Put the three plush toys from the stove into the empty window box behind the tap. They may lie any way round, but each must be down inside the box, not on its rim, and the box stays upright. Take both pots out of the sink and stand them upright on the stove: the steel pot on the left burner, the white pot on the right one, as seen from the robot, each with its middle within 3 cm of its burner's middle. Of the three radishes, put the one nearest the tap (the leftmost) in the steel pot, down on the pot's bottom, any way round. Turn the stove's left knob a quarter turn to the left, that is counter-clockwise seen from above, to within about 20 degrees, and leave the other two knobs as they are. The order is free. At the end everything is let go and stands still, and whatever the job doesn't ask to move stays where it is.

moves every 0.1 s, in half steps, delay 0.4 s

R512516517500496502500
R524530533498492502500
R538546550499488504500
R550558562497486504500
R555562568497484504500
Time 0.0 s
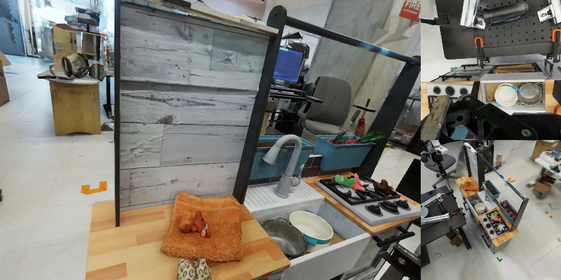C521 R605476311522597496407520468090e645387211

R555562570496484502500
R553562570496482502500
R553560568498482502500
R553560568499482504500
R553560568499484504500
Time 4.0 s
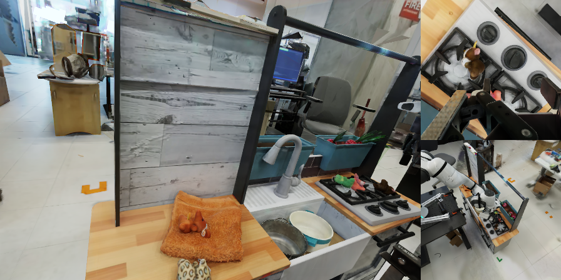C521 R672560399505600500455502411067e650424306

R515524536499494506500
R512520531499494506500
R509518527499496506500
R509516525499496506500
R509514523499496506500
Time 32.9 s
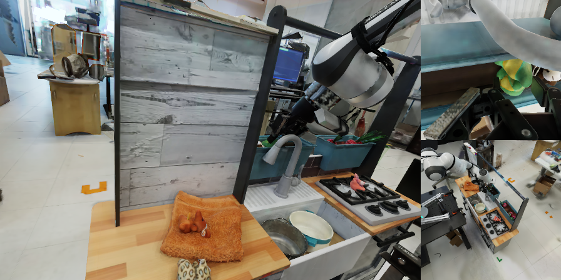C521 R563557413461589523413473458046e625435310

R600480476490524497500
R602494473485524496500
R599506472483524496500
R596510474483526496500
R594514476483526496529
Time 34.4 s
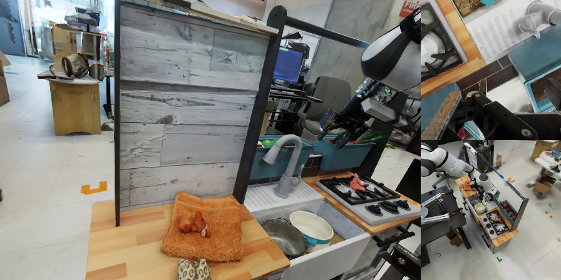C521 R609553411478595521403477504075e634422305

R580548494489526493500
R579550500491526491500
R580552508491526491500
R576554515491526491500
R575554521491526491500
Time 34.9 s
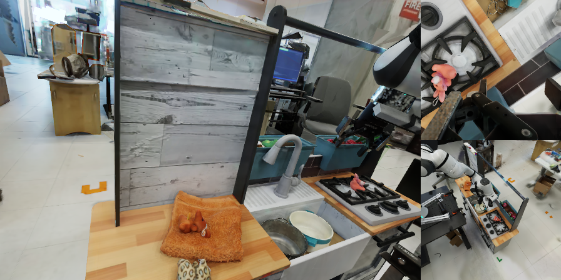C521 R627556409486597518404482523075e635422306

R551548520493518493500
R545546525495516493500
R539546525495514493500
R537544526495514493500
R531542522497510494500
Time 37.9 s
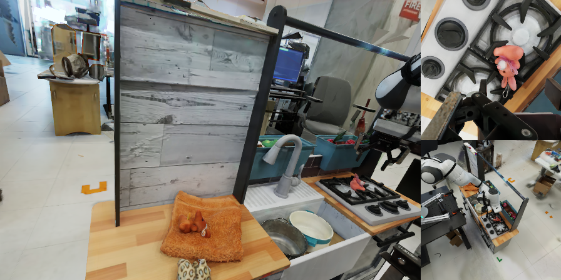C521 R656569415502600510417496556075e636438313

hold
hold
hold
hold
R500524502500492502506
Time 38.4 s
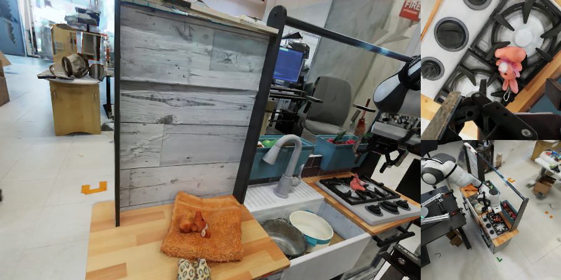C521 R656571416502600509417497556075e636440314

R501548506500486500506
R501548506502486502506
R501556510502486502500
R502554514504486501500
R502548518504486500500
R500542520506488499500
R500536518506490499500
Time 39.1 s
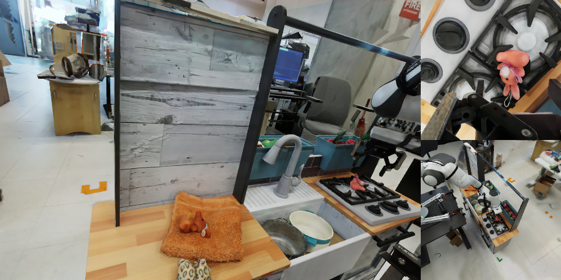C521 R656575415502600508415498553081e637443314

R500530518506492501500
R500526516504494501500
R502524516504494501500
R502522514504494501500
R501522512504494501500
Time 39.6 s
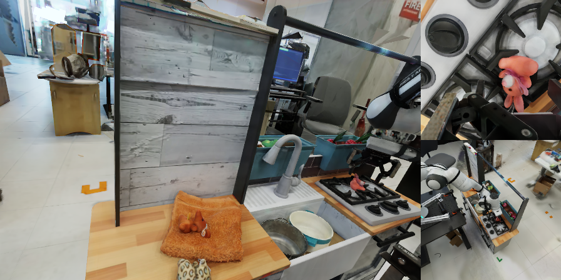C521 R656583415503600508413498549081e638450316

R499518510504494501500
R499512510504494501460
R499506510504494501460
R499502510504496501460
R499502508504496501460
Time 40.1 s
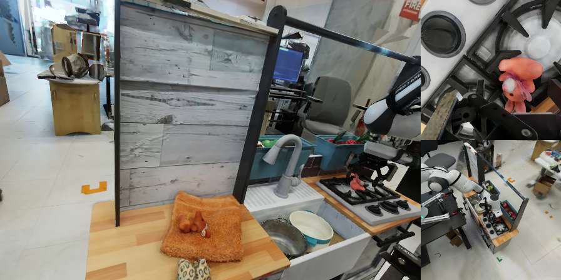C521 R656587416503600508413498549081e638454317

R501502508504496501460
R501502506504496501460
R501502506504496501462
R500502504504496501465
R500502504504496501465
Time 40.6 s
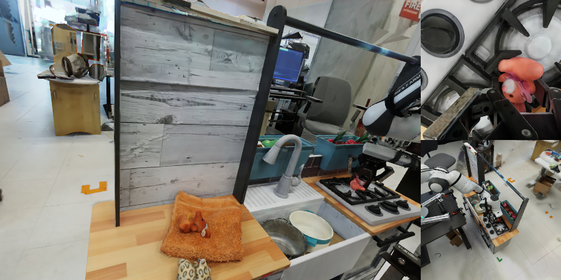C521 R656588417503600508413498549043e638456317

R500502504504496501465
R500502504504496501490
R500502504504496501490
R500502504
hold
hold
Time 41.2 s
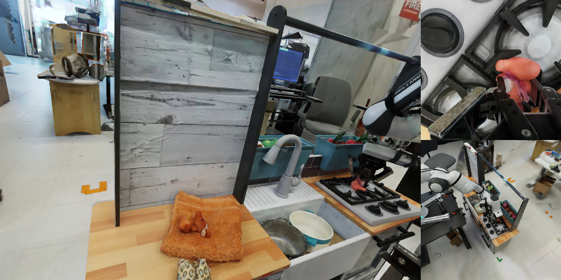C521 R656588417503600509413498549035e638456317

hold
hold
hold
R499482490
R500460484
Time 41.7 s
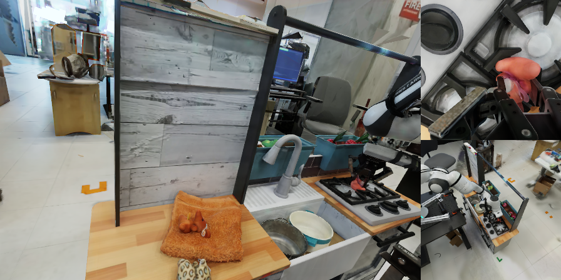C521 R656588418502599510412497548035e639456317

R489436475500504504490
R477414464501506506490
R455404459501512512490
R434406454502516516490
R419412451500520518490
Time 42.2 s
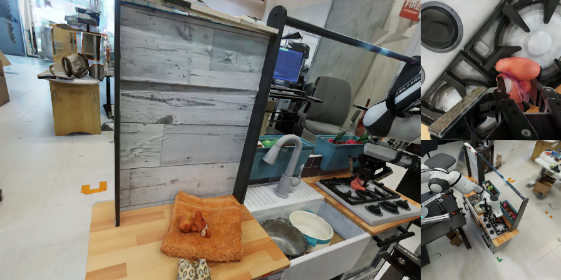C521 R656588418502599511412497547035e639454316

R415418450500522518490
R415424450500524518490
R417426452500526518490
R420426453500526518490
R420426455500526518490
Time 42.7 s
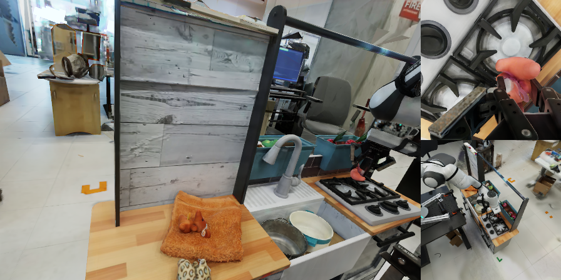C521 R647574416494599515416487552035e638440313

R420424459500526518490
R419426464500526520490
R419426468498526520490
R420428472498526520490
R421430479498526520490
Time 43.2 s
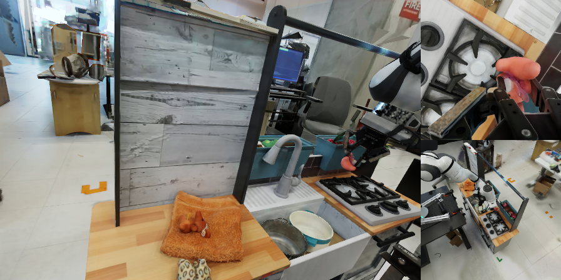C521 R632564412485597519425477561035e635429309

R420432486498526520490
R419440494498526520490
R417446498496528521490
R414456503496526521490
R410464507496526521490
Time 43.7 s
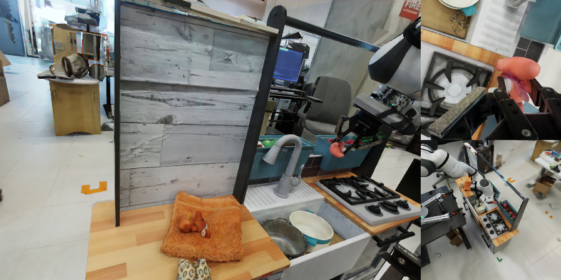C521 R618554411476595522435467569034e634422306

R409470513496526521490
R406476520497526523490
R406484524495526523490
R405492530495524523490
R409508531494524521490
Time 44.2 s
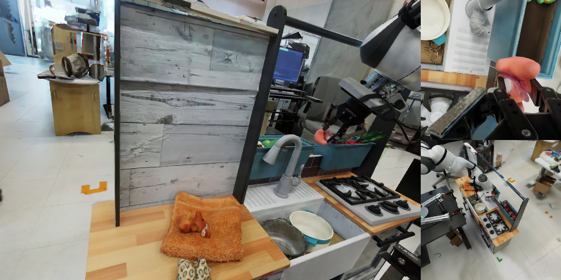C521 R602547413468591526448460576034e631420304

R415520533492522519490
R435522528494520515490
R453532524491516509490
R466536520491514507490
R474538517491510505490
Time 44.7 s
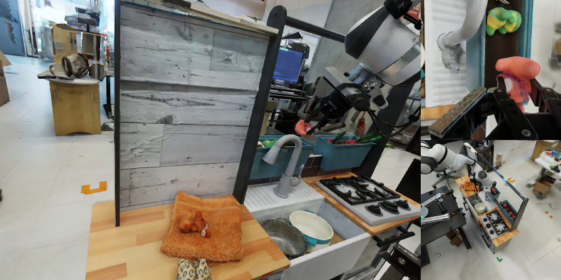C521 R585544416459587529462456581034e628422305

R482532514490508503490
R487528512490506501490
R491524509490506501490
R493522505490504499490
R492522503490504499490
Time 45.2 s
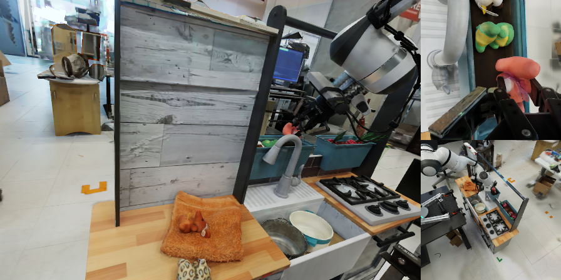C521 R578549418457586529469456585034e625428308

R492522501490504497490
R494522501490504497490
R494516501492502497514
R494512501492502499510
R496506500492502499511
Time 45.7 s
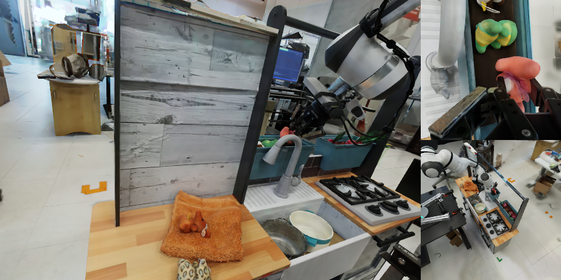C521 R577553419457586527471458586034e624432309

R496504500492502499505
R496504500492502499500
R496504499494502499500
R496504499494502499500
R496504499494502499500
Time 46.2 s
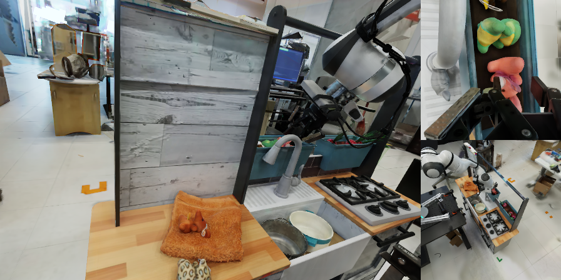C521 R577555419458587526471459587044e623433310

R496504499494502499500
R496504499494502499500
R496504499494502499500
R496504499494502499500
R496504499494502499500
R496504499
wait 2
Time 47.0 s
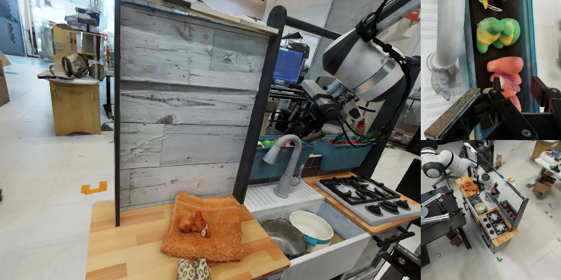C521 R577555419458587526471460587044e623434310

hold
hold
hold
hold
hold
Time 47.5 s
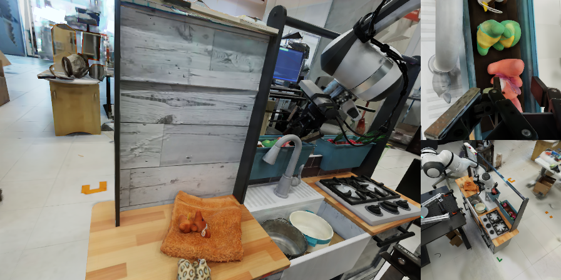C521 R576556419458588524471462588044e622434310

hold
R500474500506500501500
R502450500510498503500
R510436487516490498500
R519428472520482496500
R534442445519472488500
R545460426516464482500
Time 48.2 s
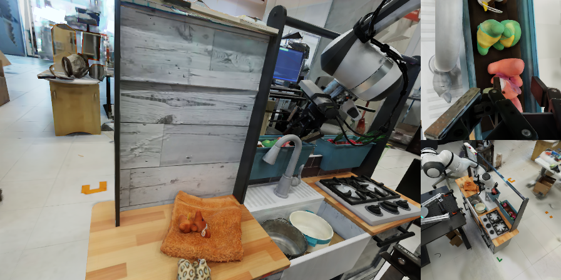C521 R577555419458588524471462588044e622434309

R554480415511458476500
R556492411511454472500
R554502413508454471500
R554506415508452471500
R553512419509452473491
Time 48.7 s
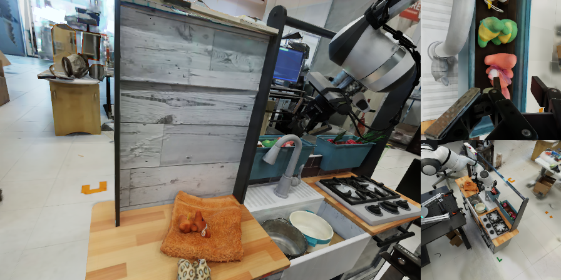C521 R581548416461588526456457579044e624426306

R551518421509450473491
R548524428507450473493
R544530434507450475500
R541536443507450475500
R538540447505448475500
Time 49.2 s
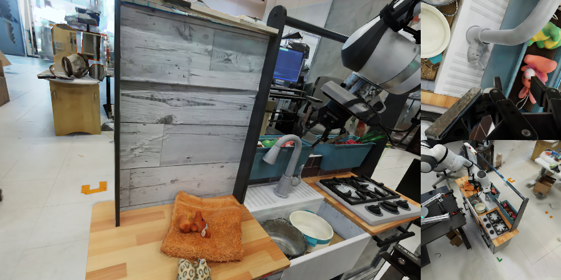C521 R588552406469593520432463563039e626421304

R535544453505448477500
R531552458503448477500
R528558462502446480500
R528562464500446480500
R526562467498446482500
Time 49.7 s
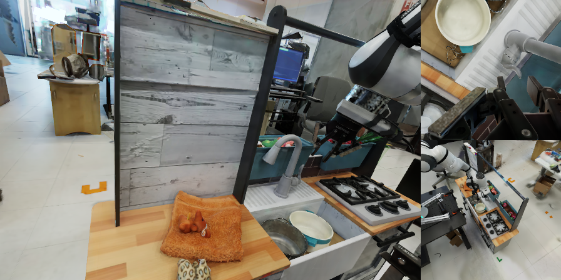C521 R596560396478597513412475540035e626421304

R527562471498446482500
R525562473496444484500
R521564477494444485500
R520564479492444485500
R518560482492448487500
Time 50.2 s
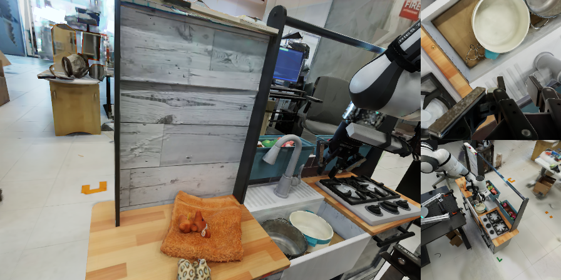C521 R602571390489599506401488512035e624425306

R511546489495460491500
R509538491495464495500
R507532493496468497500
R505526493496470497500
R503524494496474497500
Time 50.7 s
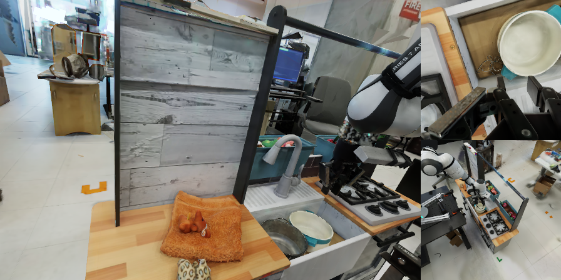C521 R607583384499600499402499482035e622432309

R501518496496478499500
R500516496496478499500
R500516496496480499500
R500516496498480498500
R499516494498480500500
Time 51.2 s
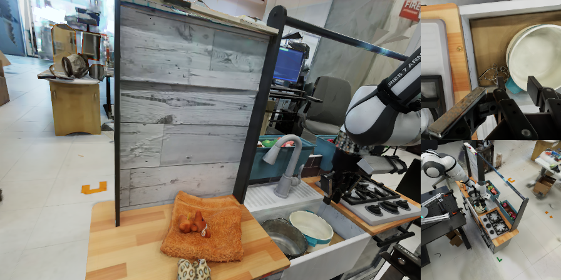C521 R609589383503600496405502467035e622436310

R496510497498484500500
R494506499498488502500
R494500501500490502500
R492498501500492502500
R494498499500492502500
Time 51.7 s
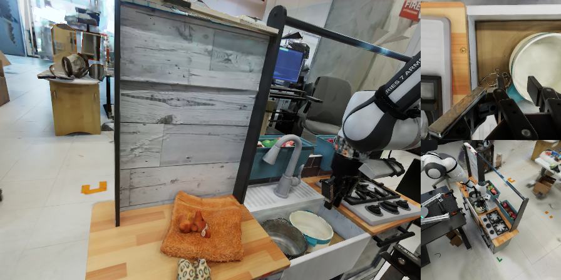C521 R611592382506600494409503460035e621439311

R492498499500492502500
R492498499500492502500
R492498499500492502500
R492498499500494502500
R494498499500494502500
R494498499500494502500
R496498499
R496498499
R496498499
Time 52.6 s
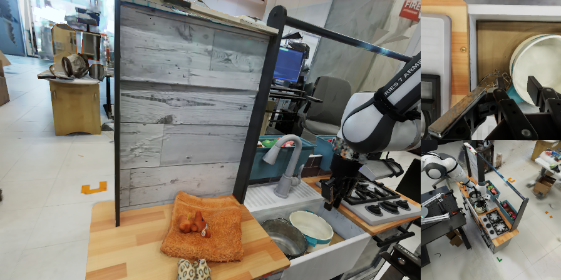C521 R610593382507600494410503458035e621440311

R496498499
R496498499
R496498499
R496498499
R496498499
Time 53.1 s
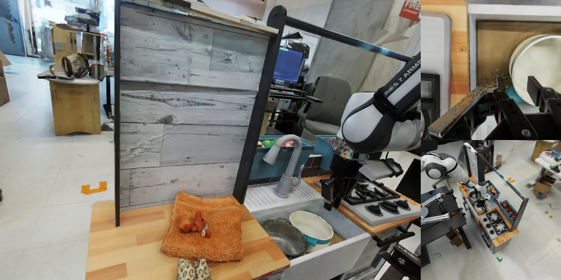C521 R610593382507600494410503457035e621440311

R496498499
R494526501
R492552501
R492552503
R491564507
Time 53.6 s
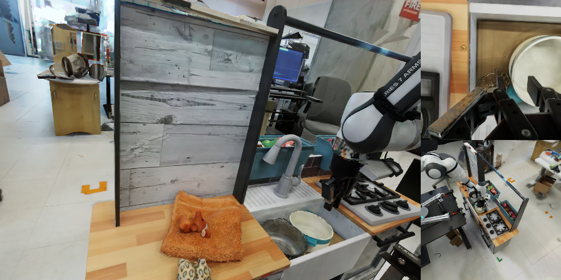C521 R610593382507600494411503455035e621440311

R491564511
R490562513
R490556513
R492548513
R492540513
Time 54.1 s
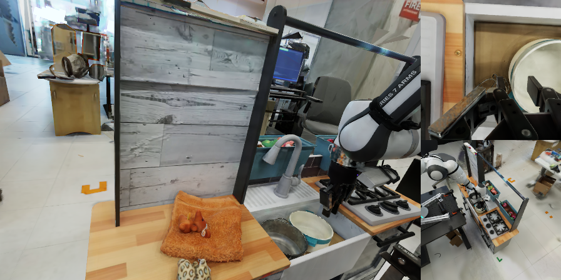C521 R610599380507600493411503454035e620444312

R492534513
R493530511
R493530511
R493530509
R493528509
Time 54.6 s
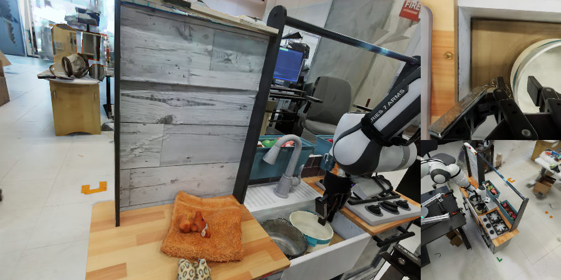C521 R610607380507600493411503454035e620451314

R493522509502504504465
R493516509502504504465
R493510509502504504467
R495508509500504504478
R495508507500504504488
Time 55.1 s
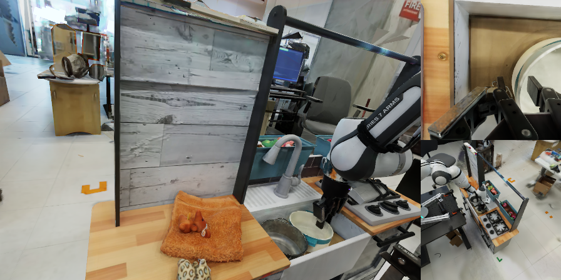C521 R610611381507600493411503454034e620455314

R499510504500504502492
R500510502500504502493
R500510502500504502493
R500510502
R500510502
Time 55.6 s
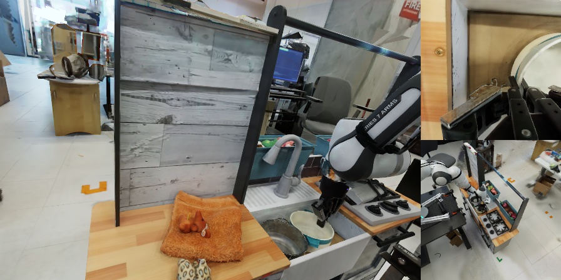C521 R609611382507600494411503454007e620456314

R500510502
R500510502
R500510502
R498508502
R498508500
R498508500
R498508500
R498506500
R498506500
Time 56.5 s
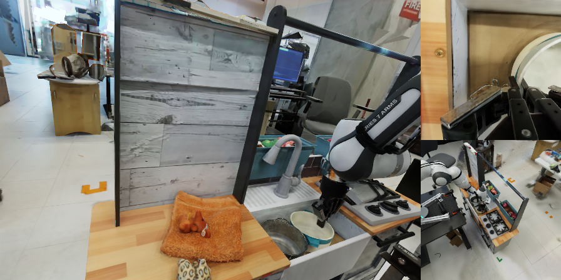C521 R609611382506600494411503455007e620456315

R498506500
R498506500
R498506500
R498506500
R498506500
R498506500
R505500495
R515494490
R522488483
R530482478
R535474474
R541466469
R537452469
R529440472
R518416480498498498493
R508394487
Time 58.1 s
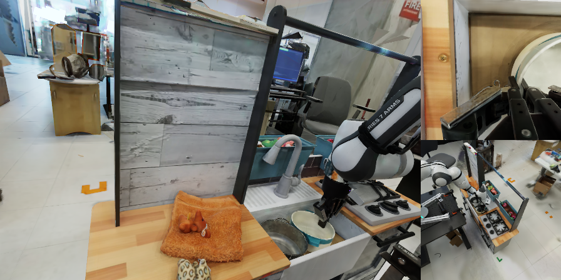C521 R611611382505600495410502457007e622455315

R506380481500508498493
R508372471498518498493
R513370458496530499493
R516366452496536499493
R531372456496542499493
